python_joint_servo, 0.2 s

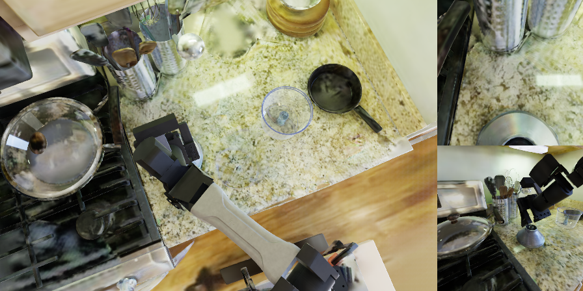R joints 32 112 94 -28 20 20, 452 228 110, 72 5 -69, 6 -100 -1, 74. Camera 246 165 903, 22 -7 -97, -33 -94 0
arm.servo_j([0.551, 1.959, 1.634, -0.493, 0.344, 0.353])
arm.gripper.move(0.074)

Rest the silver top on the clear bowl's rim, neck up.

arm.servo_j([0.534, 1.979, 1.603, -0.483, 0.310, 0.322])
